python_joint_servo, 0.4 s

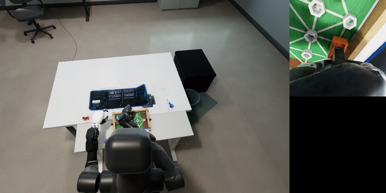R joints -59 13 39 44 -99 18 57, 549 39 60, 17 -30 -94, 87 49 0, 15, tips -33 90 167, -36 131 177, -33 94 115, -52 94 112, -70 99 108. L joints -18 15 9 -12 58 -4 -28, 501 215 146, 57 -49 -66, 77 4 63, 30, tips 3 90 164, 5 143 177, 14 99 111, 32 102 111, 50 107 111. Camera -87 -48 1237, 57 -3 -82, -3 -100 2
right.servo_j([-1.036, 0.221, 0.689, 0.769, -1.731, 0.321, 0.996])
right.gripper.move(0.015)
right.move_thumb(-0.033, 0.090, 0.167)
right.move_index(-0.036, 0.131, 0.177)
right.move_middle(-0.033, 0.094, 0.115)
right.move_ring(-0.052, 0.094, 0.112)
right.move_little(-0.070, 0.099, 0.108)
left.servo_j([-0.317, 0.270, 0.165, -0.218, 1.011, -0.078, -0.493])
left.gripper.move(0.030)
left.move_thumb(0.003, 0.090, 0.164)
left.move_index(0.005, 0.143, 0.177)
left.move_middle(0.014, 0.099, 0.111)
left.move_ring(0.032, 0.102, 0.111)
left.move_little(0.050, 0.107, 0.111)

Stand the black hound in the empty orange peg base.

right.servo_j([-1.025, 0.231, 0.687, 0.811, -1.726, 0.328, 0.957])
right.gripper.move(0.006)
right.move_thumb(-0.033, 0.089, 0.167)
left.gripper.move(0.033)
left.move_index(0.005, 0.142, 0.177)
left.move_little(0.050, 0.107, 0.110)
